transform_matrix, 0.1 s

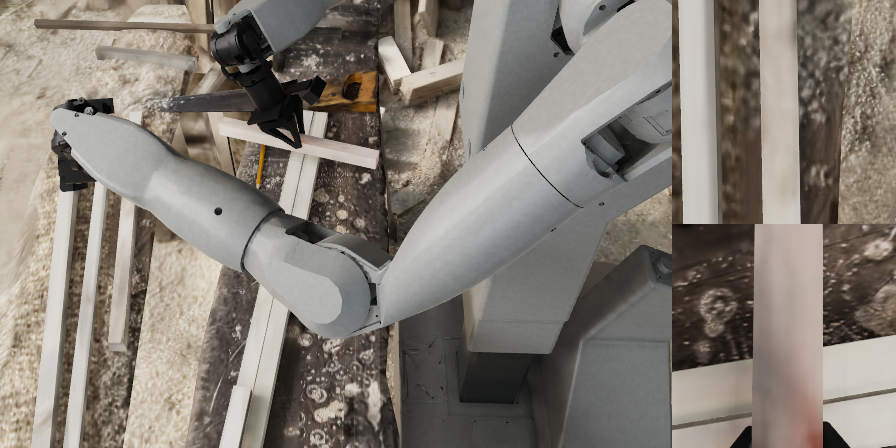R 398 -192 64, -47 14 -87, 26 97 1, 23. L 687 -34 115, 5 -42 -91, -99 -15 1, 89. Camera 291 809 1024, 2 -64 -77, -100 -4 0
right matrix: -0.841 0.260 -0.475 0.398 0.222 0.966 0.136 -0.192 0.494 0.009 -0.870 0.064; gripper: 0.023
left matrix: 0.135 -0.989 0.055 0.687 -0.897 -0.145 -0.418 -0.034 0.422 0.007 -0.907 0.115; gripper: 0.089

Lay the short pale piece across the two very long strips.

right matrix: -0.848 0.179 -0.498 0.395 0.156 0.984 0.087 -0.210 0.506 -0.004 -0.863 0.059; gripper: 0.000
left matrix: 0.135 -0.989 0.055 0.688 -0.897 -0.146 -0.418 -0.034 0.422 0.007 -0.907 0.115; gripper: 0.090
